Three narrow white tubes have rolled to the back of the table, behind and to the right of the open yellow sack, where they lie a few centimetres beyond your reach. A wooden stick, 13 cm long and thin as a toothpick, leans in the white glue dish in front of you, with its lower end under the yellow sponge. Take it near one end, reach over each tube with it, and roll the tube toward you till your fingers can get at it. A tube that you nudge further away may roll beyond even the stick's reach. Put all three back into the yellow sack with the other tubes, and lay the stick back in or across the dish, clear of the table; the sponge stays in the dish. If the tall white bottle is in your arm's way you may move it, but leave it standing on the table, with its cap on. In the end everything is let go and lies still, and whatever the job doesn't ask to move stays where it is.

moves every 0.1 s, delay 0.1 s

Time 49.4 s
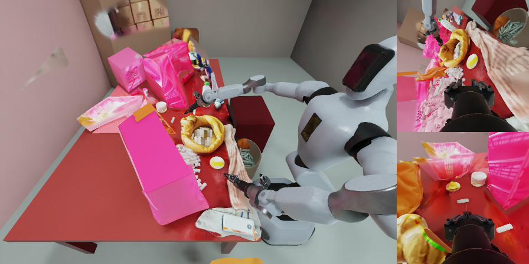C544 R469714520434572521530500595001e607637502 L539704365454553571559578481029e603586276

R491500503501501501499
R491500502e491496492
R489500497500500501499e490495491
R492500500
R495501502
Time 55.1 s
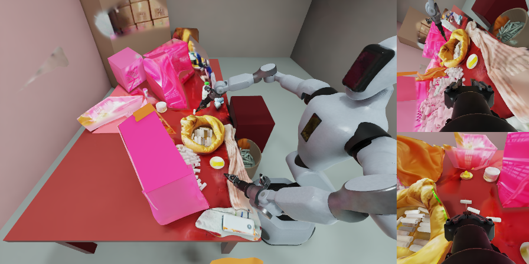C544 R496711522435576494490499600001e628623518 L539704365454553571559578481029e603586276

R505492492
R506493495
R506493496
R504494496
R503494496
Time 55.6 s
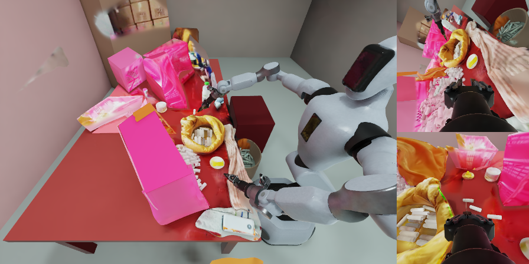C544 R499709520435575494490499599001e633621520 L539704365454553571559578481029e603586276

R503494496499500502499
R504494497
R504495497e505493502
R502497497e501493501
R499497499
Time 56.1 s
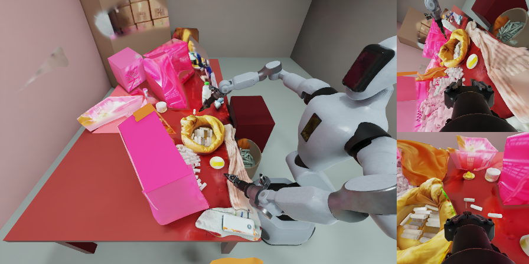C544 R501708518434575493490500599001e635620521 L539704365454553571559578481029e603586276

R498497500
R498497500
R498497500
R498498500
R498498500
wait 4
R504483490500498501499
R509466480499496502499
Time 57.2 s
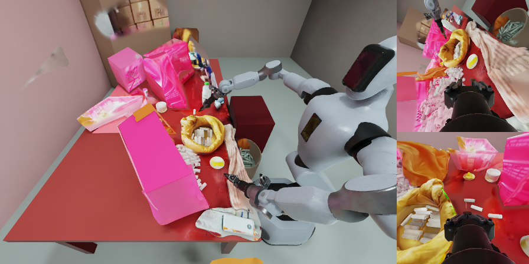C544 R501706518433574493489500599001e636618521 L539704365454553571559578481029e603586276

R512453471499495503499
R513450467499494503499
R513454466499494503499
R512459469499494503499
R513474470499494503499
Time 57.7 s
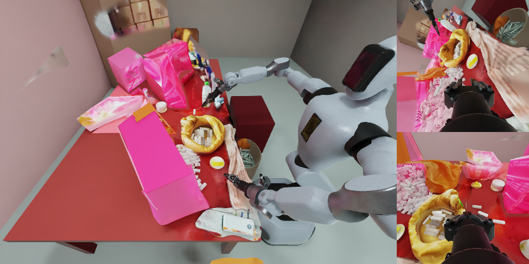C544 R508683504431571486481501598001e648615524 L539704365454553571559578481029e603586276

R513483470499494503499
R515494469499494502499
R514496468499494503499
R514503469499495503499
R515509471499495502499
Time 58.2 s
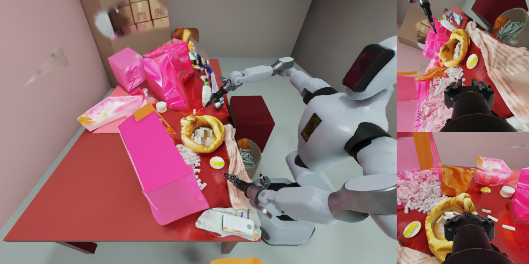C544 R513677490428566478472501596001e654615525 L539704365454553571559578481029e603586276

R516516470499494501499
R516519469499494502499
R517522468499494502499
R518523469499494501499
R517523470499495501499
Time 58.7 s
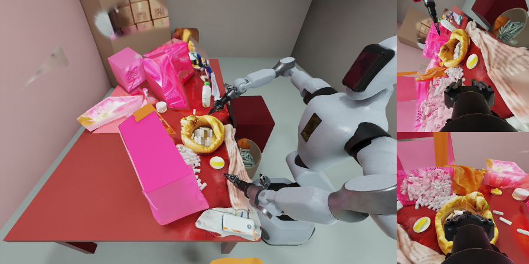C544 R520685475428562470463502593001e657615525 L539704365454553571559578481029e603586276

R517523470499495502499
R518523469499494502499
R518523469499494501499
R516522469499494501499
R516522468499494502499
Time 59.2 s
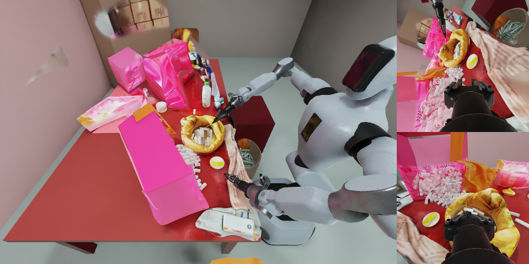C544 R526693462428558463456502590001e656616525 L539704365454553571559578481029e603586276

R517522469499494502499
R518523469498494501499
R517522469498494501499
R518523469499495501499e492512499
R518523469499495502499e492514498
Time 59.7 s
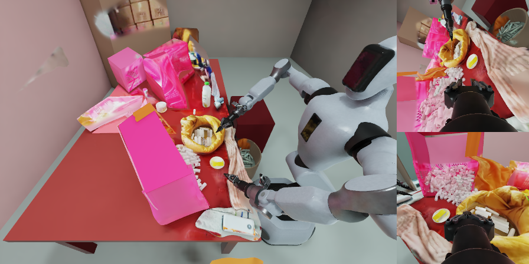C544 R533703447429554455448502585001e652618524 L539704365454553571559578481029e603586276

R517522468499494502499
R517522469499494502499
R517521470499494502499
R518523470499494501499
R516522470499495501499
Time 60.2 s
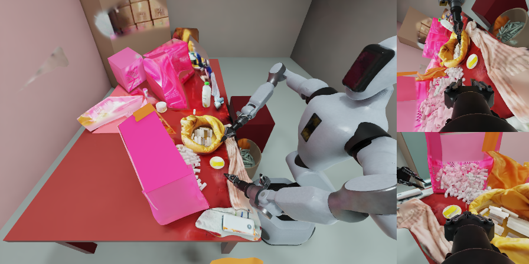C544 R540713431431549447439500579001e645624523 L539704365454553571559578481029e603586276

R515522473499495501499
R514520477499496501499
R511516484499497501499
R508515487e496513497
R505515491500498500499e497513497
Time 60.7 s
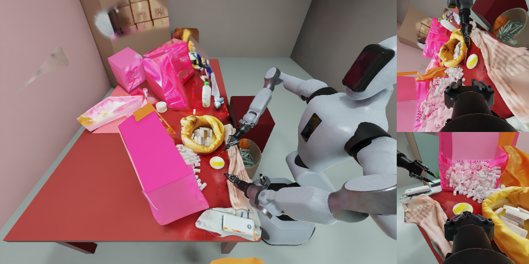C544 R545721420433546442434500575001e639630521 L539704365454553571559578481029e603586276

R504513492
R502508496
R501507497
R501508498
R501509498
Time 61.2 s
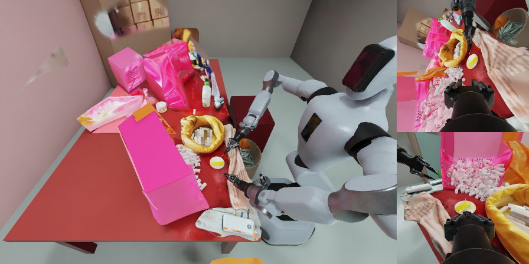C544 R545725418434546441434500575001e637634519 L539704365454553571559578481029e603586276

R501509499
R501508499
R501508499
R501506499
R502504499
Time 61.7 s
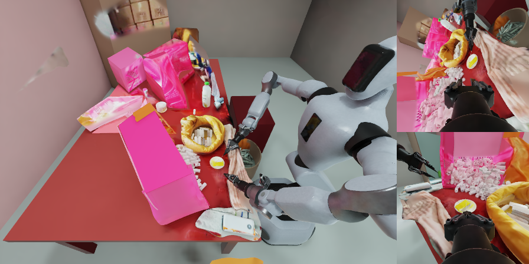C544 R545727418434546441434500575001e636635519 L539704365454553571559578481029e603586276

R503503499
R503502499
R503502499
R502502499
R502502499
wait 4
R500500500500500500515
R500500500500500501515
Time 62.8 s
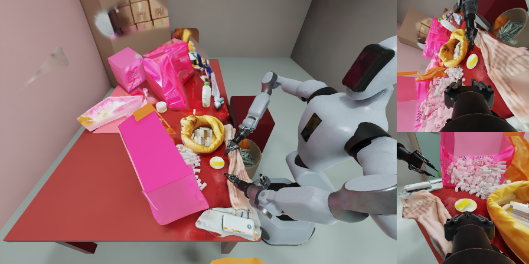C544 R545728417434546441433500575001e636636518 L539704365454553571559578481029e603586276

R500500500500500501512
hold
hold
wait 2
R504482507
R509465513
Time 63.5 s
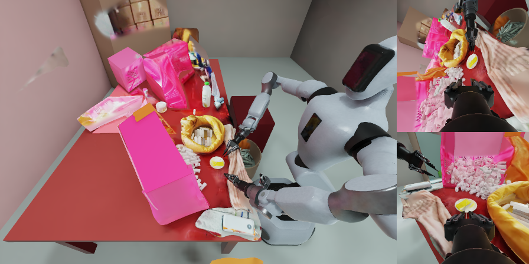C544 R546727418434546441433500574014e638634519 L539704365454553571559578481029e603586276

R501462521500503499540
R492469523500506497540
R486477526500507497540
R484481526500507498540
R483486528501507497534
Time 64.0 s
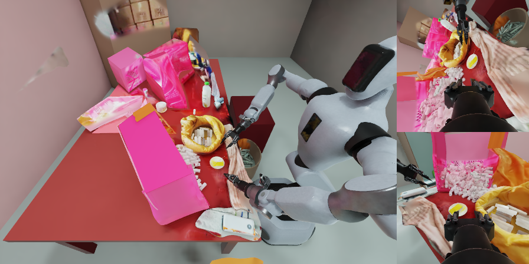C544 R543714432430549448441502581068e647625523 L539704365454553571559578481029e603586276

R482487529501507497521
R481487530501508497507
R481489531501508497500
R481489531501508498500
R481489532501508498500e508500501
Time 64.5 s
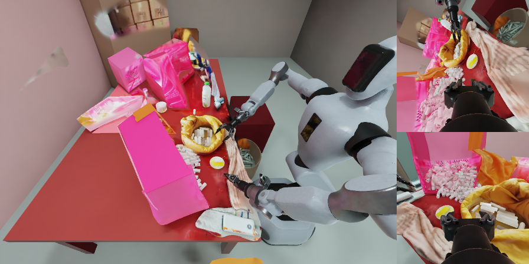C544 R534709446427554458453504588088e651622524 L539704365454553571559578481029e603586276

R481489532501508497500e507500501
R482490532500508497500
R482490532501508497500
R481489532501509497500
R480488532501509497500
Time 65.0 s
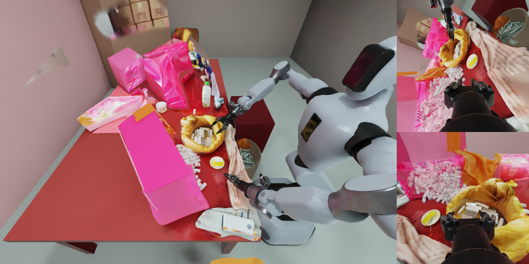C544 R525704462426560470466506594088e653621524 L539704365454553571559578481029e603586276

R481489532501508497500
R481488532501508497500
R481489531501508497500
R481489531501508498500
R481489531501508498500
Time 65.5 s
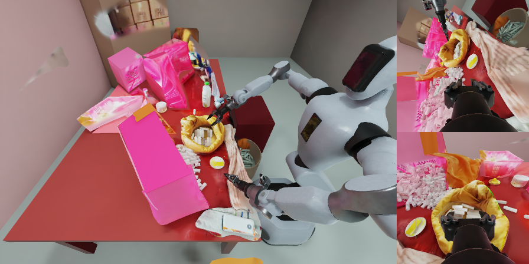C544 R517700477426565481480506598088e651621524 L539704365454553571559578481029e603586276

R481490532501508497500
R480489531501508497500
R481490531501508497500
R482490529500508498500e491508498
R482491530500508498500e490508497
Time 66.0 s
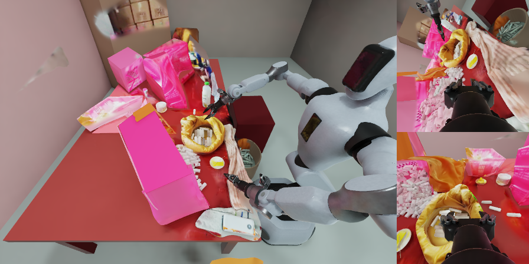C544 R508696492428569493494505600088e646622523 L539704365454553571559578481029e603586276

R483493531500508497500
R483494532501508496500
R482491531501508497500
R482495529501508498500
R483499529501508498500
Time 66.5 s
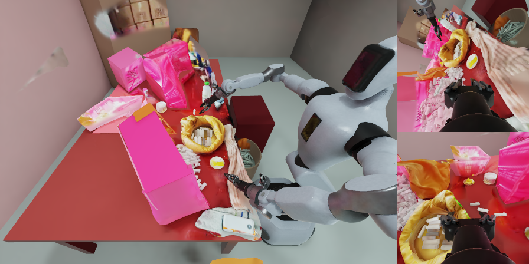C544 R501694506432573502507503600088e640625522 L539704365454553571559578481029e603586276

R485507527500507497500
R485512526500507497500
R486519525500507497500
R487523524500506497500e479501492
R490525523501506498500e481500492
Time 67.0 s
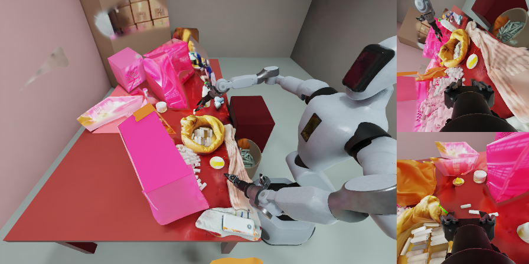C544 R493700518436576511519502598088e631628518 L539704365454553571559578481029e603586276

R490524522501506498500
R492528518500505498500
R492531516500504498500
R498522511
R498519507
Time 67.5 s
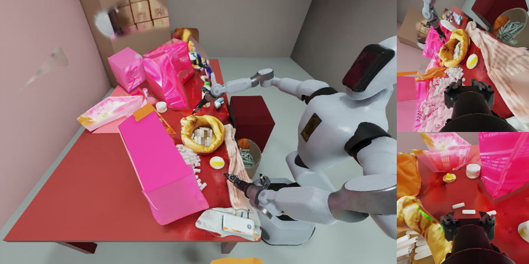C544 R489714527440578516527500596088e621631513 L539704365454553571559578481029e603586276

R497519507500501500500
R499523506e489501493
R500514504500501499500e492497496
R499509504
R497508503500501500500
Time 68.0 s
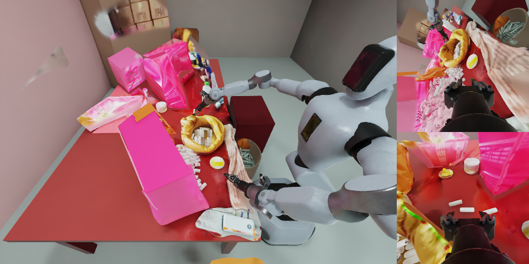C544 R488722530441579517528500596088e618632511 L539704365454553571559578481029e603586276

R498510502
R500509502
R500507502
R500507502501501500500
R500507501e494497497
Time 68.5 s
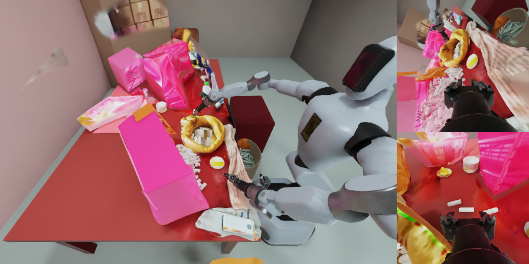C544 R487725530441579518529500596088e616633510 L539704365454553571559578481029e603586276

R500507500e494496497
R499504502
R498501501
hold
hold
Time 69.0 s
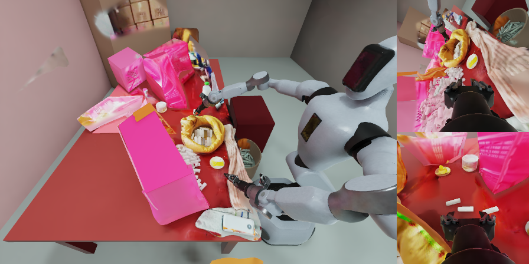C544 R487728531441579519530499595088e613634508 L539704365454553571559578481029e603586276

hold
R495506501
R490513502
R489518504
R490518507
R492515508
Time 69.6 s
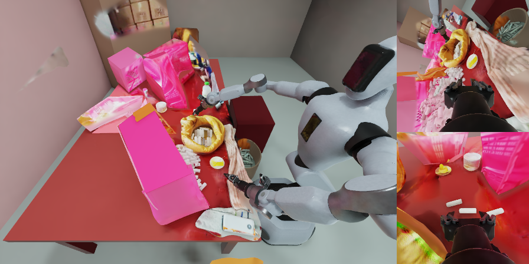C544 R482733531441579518529500596088e609636503 L539704365454553571559578481029e603586276

R494513507
R497508506500500499462
R500503504500500499462
R501500504501500500472
R501500502500500500487
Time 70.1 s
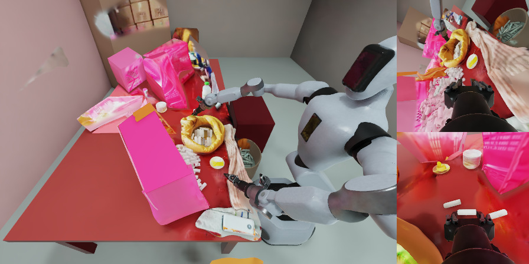C544 R480736532441579518529500596064e604639499 L539704365454553571559578481029e603586276

R501500501500500500487
R501500501500500500487
R501484497
R502467494
R501453485
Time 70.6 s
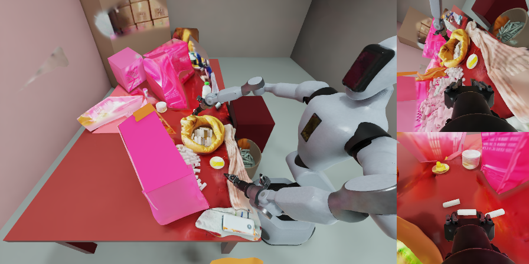C544 R482731533442579519530499595064e607636502 L539704365454553571559578481029e603586276

R502451476499500500490
R502457473
R501461475
R503470480499499500490
R503474482
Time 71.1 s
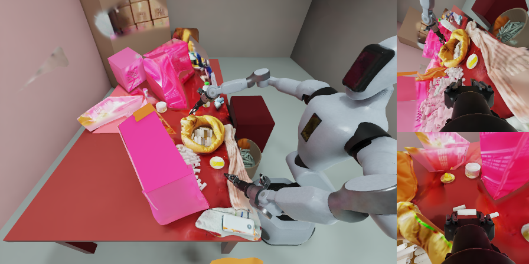C544 R484711524443580519531499595064e614627510 L539704365454553571559578481029e603586276

R504474478499500499490e504484505
R506473476e504482505
R505473475500500499490
R506477476
R506477474
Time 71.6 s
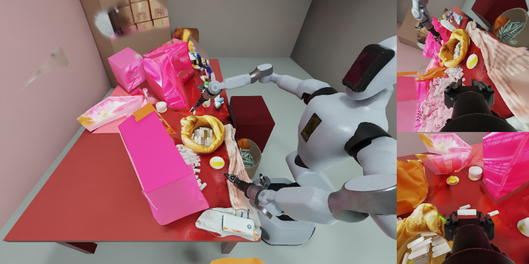C544 R487700514445581520532499595064e617621512 L539704365454553571559578481029e603586276

R506476473499500500490
R503485482
R500493492e499492500
Re499494500
hold
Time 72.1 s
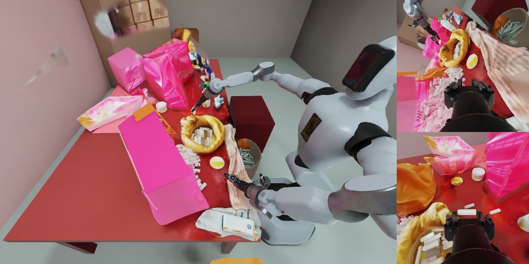C544 R489694508445581519532499595064e618618513 L539704365454553571559578481029e603586276

hold
hold
hold
hold
R504496487499501499490
R507490475
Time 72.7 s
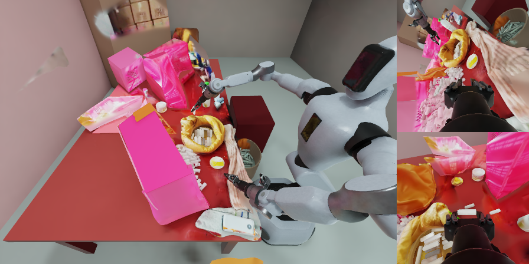C544 R490694507446582520533500594064e618618513 L539704365454553571559578481029e603586276

R507489467
R508492467500500499490
R510497468
R507498466499500499490
R508502467
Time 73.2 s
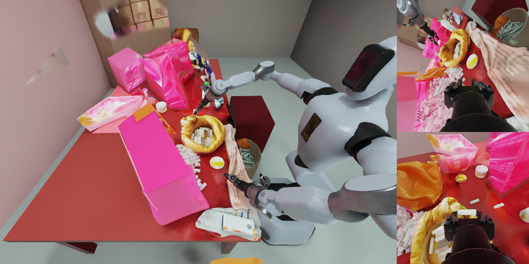C544 R494691491448583520535500594064e616617512 L539704365454553571559578481029e603586276

R509504468500501499490e492496495
R510507467e491497494
R510508466500500498490
R509512471
R508518476499500499490
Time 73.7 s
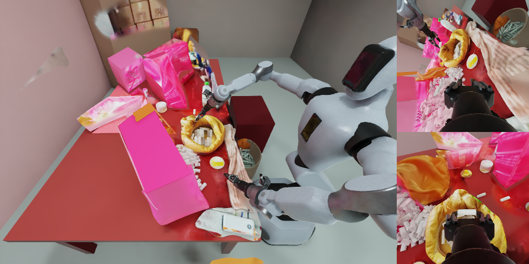C544 R498694476449584520536500593064e613617510 L539704365454553571559578481029e603586276

R507526482
R506530487500500498490
R504534491
R502536494
R503538497e496521494
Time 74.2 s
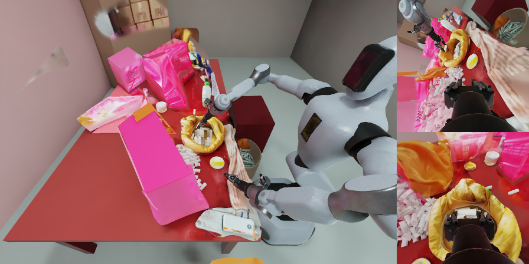C544 R500708470450584519536500593064e610622507 L539704365454553571559578481029e603586276

R503535497e496522494
R501523497
R500517498
R499516499
R501518499
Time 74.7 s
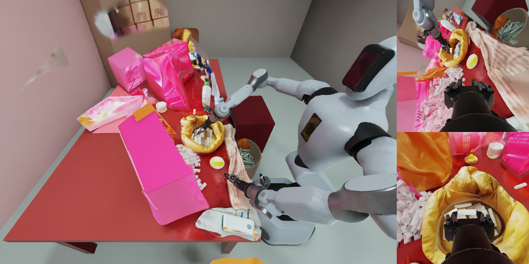C544 R501720468450585519536500593064e608628505 L539704365454553571559578481029e603586276

R501515499
R501511499
R501509500
R500508500
R500508500
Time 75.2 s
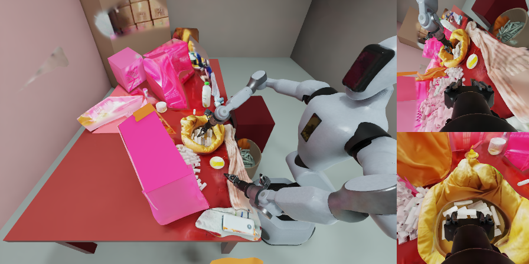C544 R501725468450585519536500593064e607630504 L539704365454553571559578481029e603586276

R500508500
R500508500
R500507500
R500504500500501500518
R500502500500501500518e500506499
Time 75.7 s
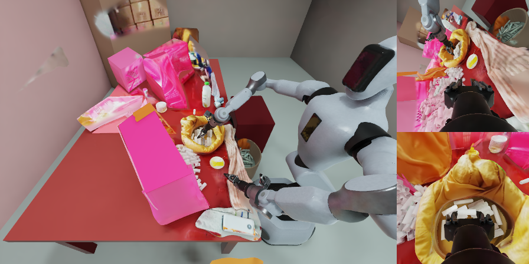C544 R501728467450585519537500593066e607631504 L539704365454553571559578481029e603586276

R500501500500500500514
hold
hold
hold
hold
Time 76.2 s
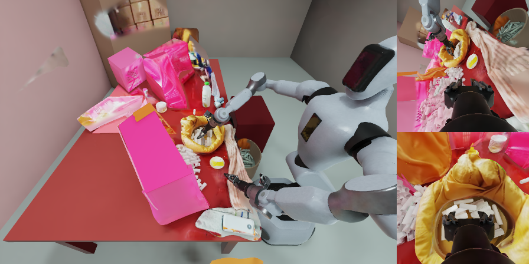C544 R501728467450585519537501593080e608631504 L539704365454553571559578481029e603586276

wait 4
R500480501500500500509
R500461502501500500509
R497442504500500501507
R497439504
R497445509500499502500e513491511
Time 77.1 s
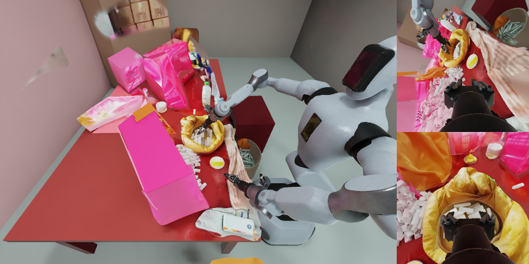C544 R502710470451585520537499593088e610627507 L539704365454553571559578481029e603586276

R498452509e512495510
R500469515500499502500
R498478521500499503500
R499486528501498503500
R499488530501498503500
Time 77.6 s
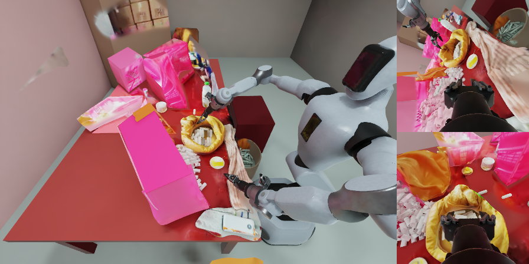C544 R501696478448583519535500594088e617623512 L539704365454553571559578481029e603586276

R499490532501498503500
R498491534501498503500
R498494536501498503500
R499495535500499503500
R500498534500499503500
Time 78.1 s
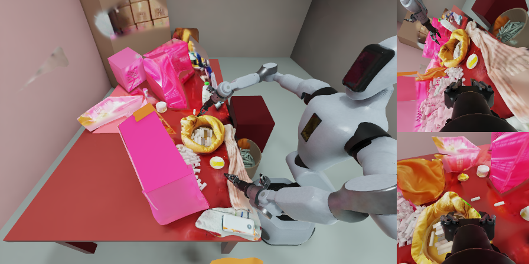C544 R500691495442580518530501595088e626621517 L539704365454553571559578481029e603586276

R500501534501498503500
R500505534501498502500
R500507534501499502500
R500512532501499502500
R501518530501499502500
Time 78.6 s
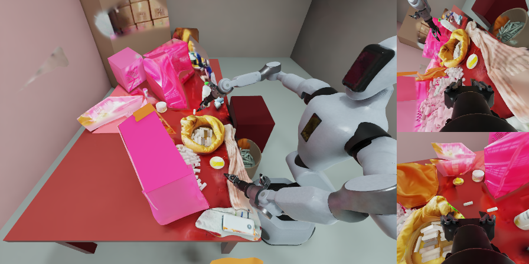C544 R499693511437576516526501597088e633621520 L539704365454553571559578481029e603586276

R501522530501499502500
R501523531501499502500
R501524532501499502500
R501524532501499502500
R501525532501499502500
